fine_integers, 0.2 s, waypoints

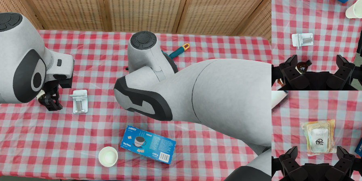R 465 2 109, 0 0 -100, -100 -9 1, 85. L 365 270 234, -10 -1 -100, -99 -13 10, 85. Camera 159 3 862, 36 2 -93, 8 -100 1
46456,245,10906,23193,-21087,-6,8491,36533,27013,23374,23020,-20273,-1059,8499

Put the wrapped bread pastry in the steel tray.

46434,212,11041,23208,-21081,17,8489,36663,26839,23270,23010,-20240,-1027,8466
